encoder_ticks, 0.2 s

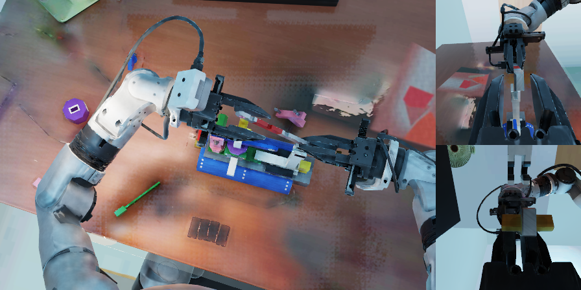R joints -71 -61 99 24 -84 33 -71, 301 -75 203, 2 99 -17, -100 2 0, 6. L joints -49 42 -31 14 -53 12 -66, 302 -1 233, -2 -100 0, -100 2 0, 27. Camera 97 3 961, 22 6 -97, 26 -96 0
1235,1350,3179,2326,1095,2419,1240,6,1495,2529,1696,2207,1441,2190,1297,27

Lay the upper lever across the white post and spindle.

1235,1350,3179,2326,1095,2419,1240,0,1491,2517,1690,2202,1448,2192,1313,26
